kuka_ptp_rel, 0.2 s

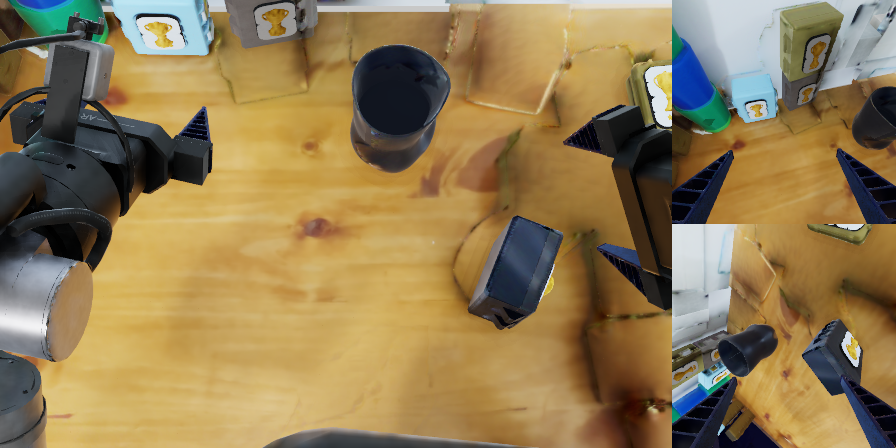R joints -25 -31 -8 -127 -50 108 -1, 385 -198 218, 41 27 -87, -76 -43 -49, 103. L joints -9 8 7 -137 14 84 92, 439 209 222, 79 -14 -59, -15 -99 3, 103. Camera 144 13 926, 27 2 -96, 8 -100 0

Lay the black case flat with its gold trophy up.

R: PTP_REL {A1 -2.43, A2 -3.90, A3 5.82, A4 2.98, A5 -2.82, A6 0.60, A7 18.82}
